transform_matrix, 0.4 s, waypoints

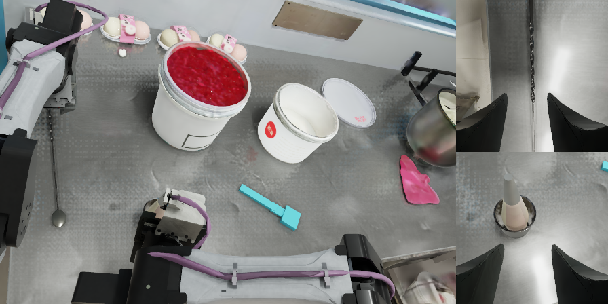R 239 3 108, 84 -36 -40, -36 -93 9, 52. L 544 194 70, 48 3 -87, 6 -100 0, 43. Camera 12 196 704, 50 -45 -74, -23 -89 38
right matrix: 0.401 -0.355 0.844 0.239 -0.066 -0.930 -0.360 0.003 0.914 0.089 -0.396 0.108; gripper: 0.052
left matrix: 0.873 0.061 0.484 0.544 0.054 -0.998 0.027 0.194 0.485 0.002 -0.875 0.070; gripper: 0.043

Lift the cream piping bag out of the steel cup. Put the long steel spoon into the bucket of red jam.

right matrix: 0.309 -0.363 0.879 0.253 -0.085 -0.931 -0.354 0.016 0.947 0.035 -0.318 0.108; gripper: 0.051
left matrix: 0.866 0.065 0.496 0.552 0.058 -0.998 0.030 0.185 0.497 0.003 -0.868 0.054
